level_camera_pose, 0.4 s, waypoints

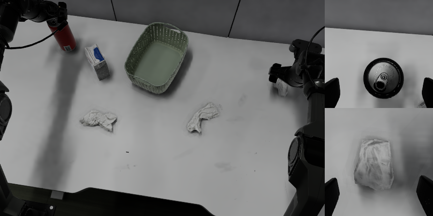R 381 876 425, 8 95 29, 96 0 -29, 82. L -323 760 577, 4 88 48, 100 0 -7, 87. Camera 943, 0 93 36, 100 0 0
R595719356508595529596500471082 L419690394504588548600500493087

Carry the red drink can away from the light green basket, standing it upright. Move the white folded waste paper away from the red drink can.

R595711355509595530596500471084 L419681390504588548600500493088
